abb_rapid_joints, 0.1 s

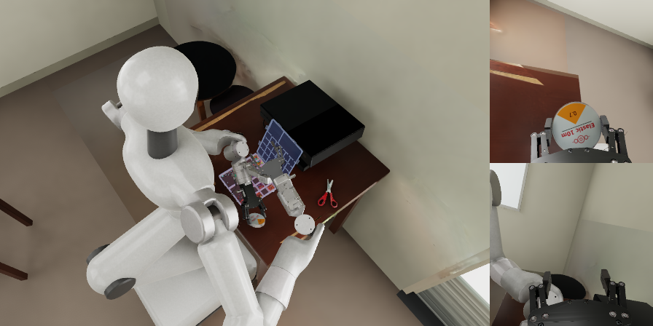R joints -27 61 5 -121 57 -30 55, 272 -104 364, 13 96 25, 93 -20 31, 70. L joints -15 13 56 -100 -19 48 -44, 193 -182 85, -25 -83 -49, -90 1 44, 66. Camera -122 -534 1284, 30 41 -86, 80 -60 0
T_ROB_R: MoveAbsJ [-26.8,60.8,4.6,-120.8,57.3,-29.7,54.9], vmax, fine, tool0;
T_ROB_R: g_MoveTo 69.9;
T_ROB_L: MoveAbsJ [-14.8,13.4,55.8,-100.1,-18.8,47.9,-43.7], vmax, fine, tool0;
T_ROB_L: g_MoveTo 66.0;

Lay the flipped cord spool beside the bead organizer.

T_ROB_R: g_MoveTo 70.6;
T_ROB_L: MoveAbsJ [-21.4,13.0,63.9,-100.4,-8.2,48.7,-41.8], vmax, fine, tool0;
T_ROB_L: g_MoveTo 51.3;
